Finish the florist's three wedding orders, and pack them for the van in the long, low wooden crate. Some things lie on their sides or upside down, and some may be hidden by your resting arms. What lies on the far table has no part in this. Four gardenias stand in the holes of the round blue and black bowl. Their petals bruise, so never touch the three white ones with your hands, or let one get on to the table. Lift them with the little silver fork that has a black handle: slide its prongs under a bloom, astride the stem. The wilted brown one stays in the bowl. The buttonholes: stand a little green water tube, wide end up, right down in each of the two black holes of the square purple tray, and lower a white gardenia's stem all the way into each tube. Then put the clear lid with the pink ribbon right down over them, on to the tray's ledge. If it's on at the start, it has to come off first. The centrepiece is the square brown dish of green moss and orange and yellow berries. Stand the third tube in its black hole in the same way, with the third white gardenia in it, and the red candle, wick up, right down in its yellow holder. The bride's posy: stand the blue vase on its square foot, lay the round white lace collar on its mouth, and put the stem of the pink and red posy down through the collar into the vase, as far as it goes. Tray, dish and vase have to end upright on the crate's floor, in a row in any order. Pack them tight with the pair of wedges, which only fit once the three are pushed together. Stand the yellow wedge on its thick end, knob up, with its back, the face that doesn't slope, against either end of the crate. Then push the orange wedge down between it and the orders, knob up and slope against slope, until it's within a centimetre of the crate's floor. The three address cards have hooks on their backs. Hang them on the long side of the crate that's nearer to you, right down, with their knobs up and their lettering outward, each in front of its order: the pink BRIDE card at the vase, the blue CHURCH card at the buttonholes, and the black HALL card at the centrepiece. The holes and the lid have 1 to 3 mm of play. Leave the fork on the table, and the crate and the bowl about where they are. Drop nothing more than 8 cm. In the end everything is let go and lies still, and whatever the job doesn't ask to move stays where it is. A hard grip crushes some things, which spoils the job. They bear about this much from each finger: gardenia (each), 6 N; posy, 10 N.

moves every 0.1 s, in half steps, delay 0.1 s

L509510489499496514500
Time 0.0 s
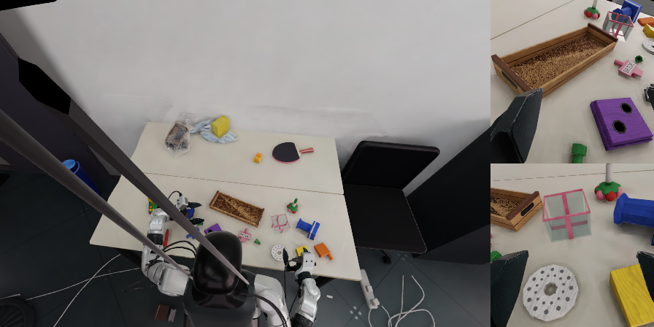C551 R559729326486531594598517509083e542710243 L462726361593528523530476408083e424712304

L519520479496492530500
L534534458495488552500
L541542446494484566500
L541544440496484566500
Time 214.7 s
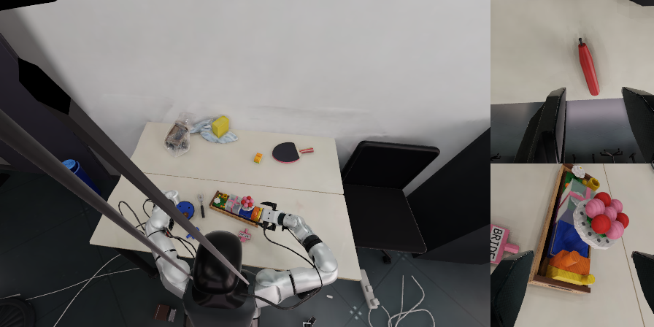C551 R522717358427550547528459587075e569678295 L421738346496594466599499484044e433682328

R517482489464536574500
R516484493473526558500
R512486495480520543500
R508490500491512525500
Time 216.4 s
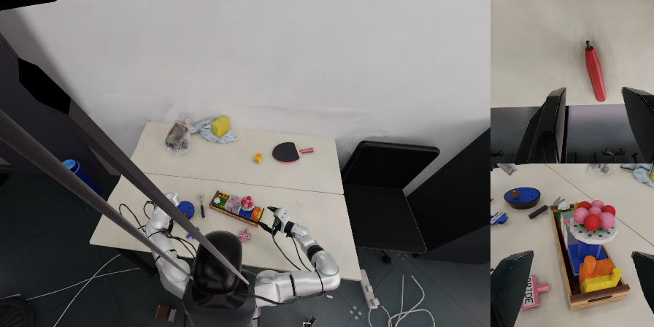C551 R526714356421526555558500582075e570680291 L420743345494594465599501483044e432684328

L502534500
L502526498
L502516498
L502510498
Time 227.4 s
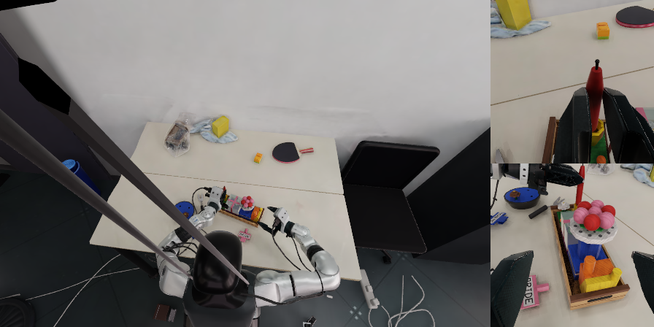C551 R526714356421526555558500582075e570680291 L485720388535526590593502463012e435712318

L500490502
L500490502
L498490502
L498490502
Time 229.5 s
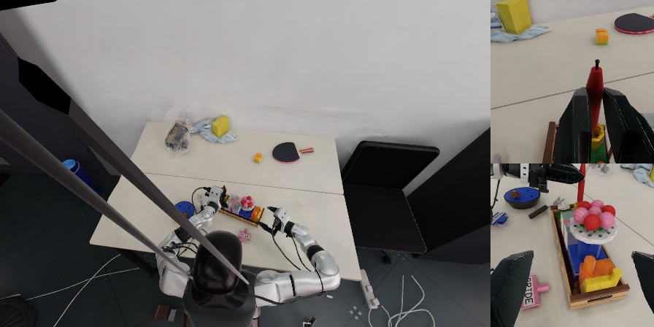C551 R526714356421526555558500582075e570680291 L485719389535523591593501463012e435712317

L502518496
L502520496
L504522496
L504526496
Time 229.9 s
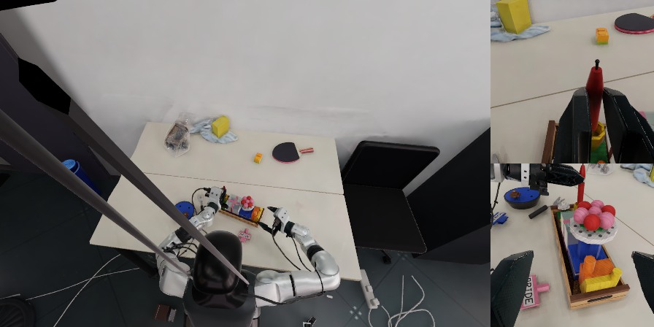C551 R526714356421526555558500582075e570680291 L485720389536522591593501463012e435712317

L502530496
L502536494494500502500
L502534492492500502500
L502534492492500504500
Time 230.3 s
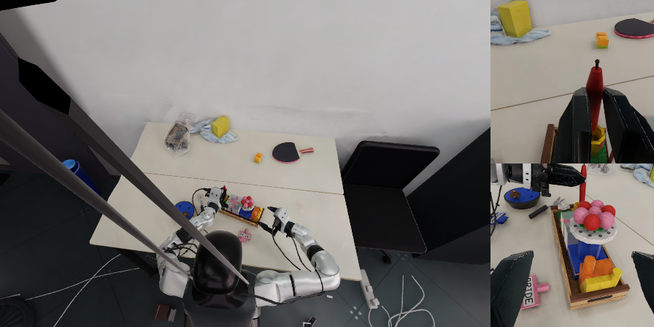C551 R526714356421526555558500582075e570680291 L485720390536519591593500464012e436713317

L499534490490500505500
L499534490490500505500
L501534490490502505500
L501534490490502505500
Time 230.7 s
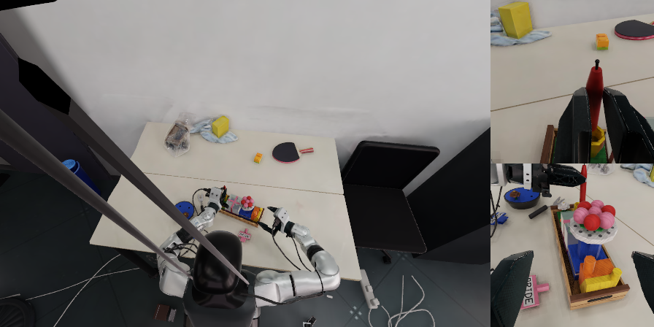C551 R526714356421526555558500582075e570680291 L485720390535518592593500464012e436713316

L502532492490502507500
L500530492490502505500
L500526492492502504500
L502524492492502504500
L500524494492502504500
L500526494492500504500
L500524494492500504500
L500524492492502504500
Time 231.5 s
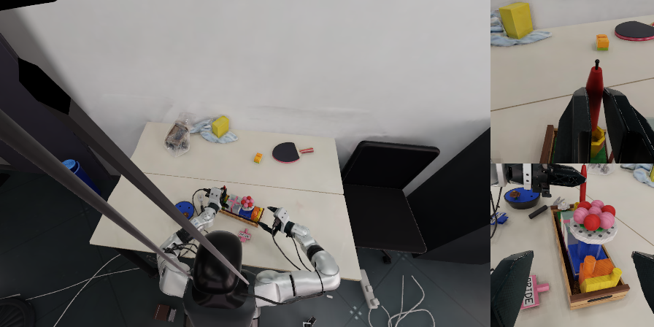C551 R526714356421526555558500582075e570680291 L485720390535518592593500464012e436713316

L502524492492502504500
L500524492492502504500
L500526494492500504500
L500526494492502504500
L498518494492502504500
L500510492492502504500
L500508492492500504500
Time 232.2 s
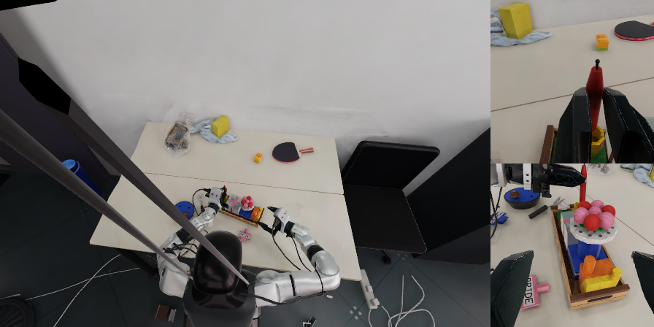C551 R526714356421526555558500582075e570680291 L485720390536518592593500464012e436713316

L500506492492500502500
L500506492492500502500
L500504494494500500500
L500502494
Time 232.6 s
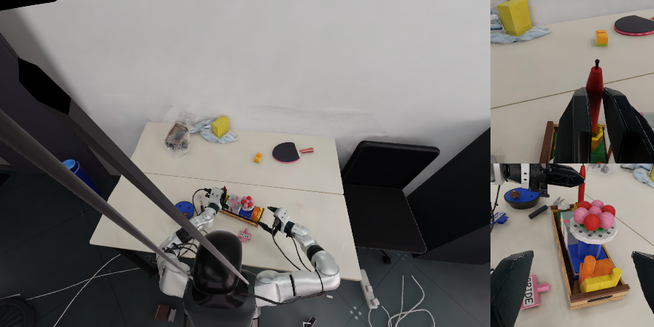C551 R526714356421526555558500582075e570680291 L485720389535522591593501464012e436713317

L500498496
L500482502
L500478504506500496500
L500476504506500494500
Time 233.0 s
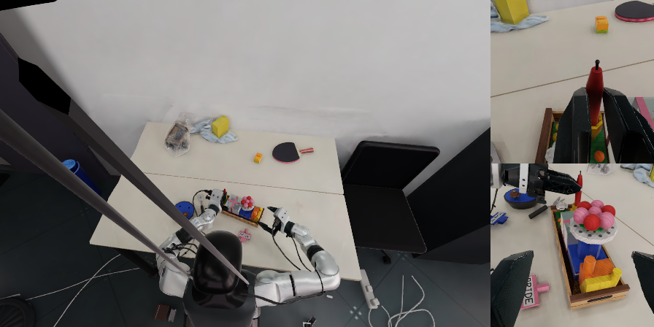C551 R526714356421526555558500582075e570680291 L485724387535527590593502463013e435713316

L502476504506500494500
L502476504506500494500
L500478506506500496500
L502480504506500496500
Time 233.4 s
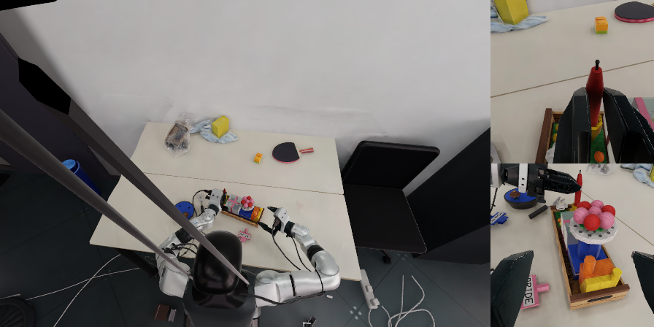C551 R526714356421526555558500582075e570680291 L485723387535527590593502463013e435713316

L502486504
L502488502
L500494502
L500496502
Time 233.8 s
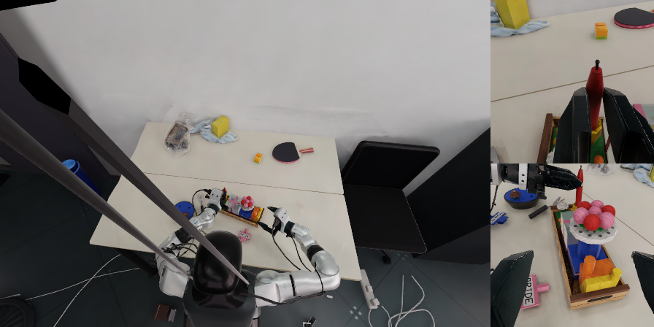C551 R526714356421526555558500582075e570680291 L485721388535525590593501463013e435713316

hold
hold
hold
hold
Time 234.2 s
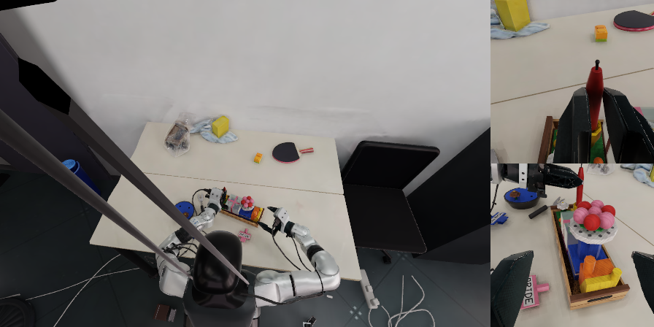C551 R526714356421526555558500582075e570680291 L485721388536524590593501463013e435713316

hold
L500506500
L498510500
L498516500
L498520498
L498520498
L500520498
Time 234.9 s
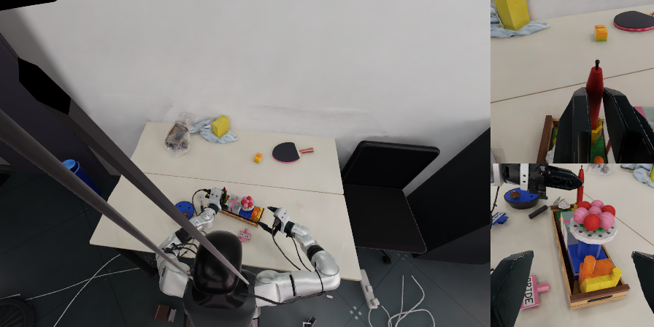C551 R526714356421526555558500582075e570680291 L485722388536524590593500463013e435713316

L500520498
L498518498
L498514498
L498510498
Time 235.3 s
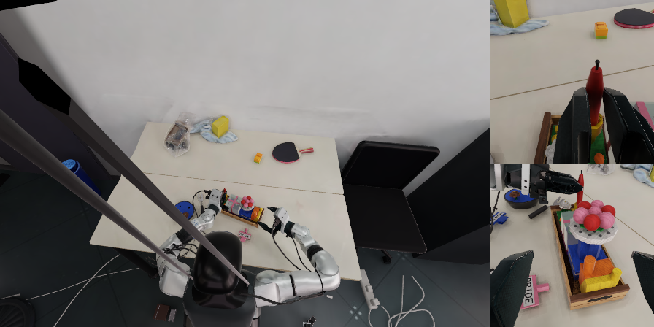C551 R526714356421526555558500582075e570680291 L485724388536524590593500463013e436714316

L498510496
L500508496
L500508496
L500506498
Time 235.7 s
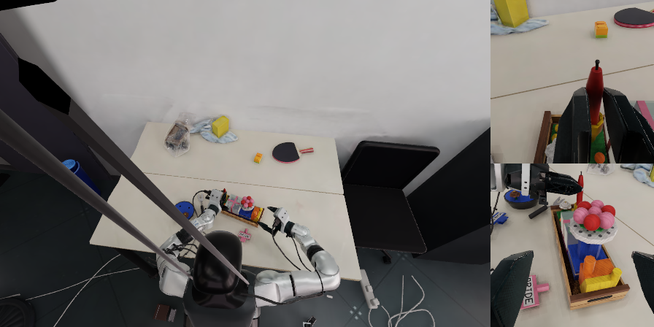C551 R526714356421526555558500582075e570680291 L485724388536524590593500463013e436714316

L500506498
L500504498
L500506498
L500504498
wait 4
L500502500498500500514
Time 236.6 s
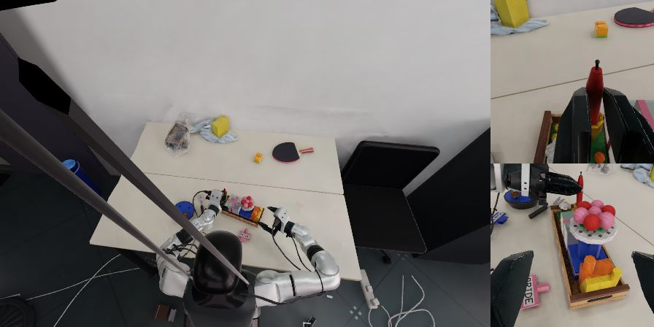C551 R526714356421526555558500582075e570680291 L485724388536523590593500463013e436714315

L500504500498500500509
hold
L500492502
L502492502
